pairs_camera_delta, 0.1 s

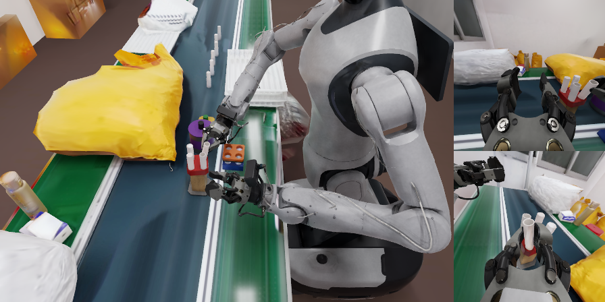R -70 -15 998, -41 65 -64, -89 -45 11, 20. L -46 85 816, -96 -28 -8, 15 -71 69, 38. Camera 919, 0 -69 -73

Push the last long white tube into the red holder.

R: position x=-6 y=-1 z=+2 rotation rx=-2.5 ry=+4.0 rz=-3.8 grip=-20 | L: position x=+0 y=+0 z=+0 rotation rx=+0.0 ry=+0.0 rz=-0.1 grip=+1
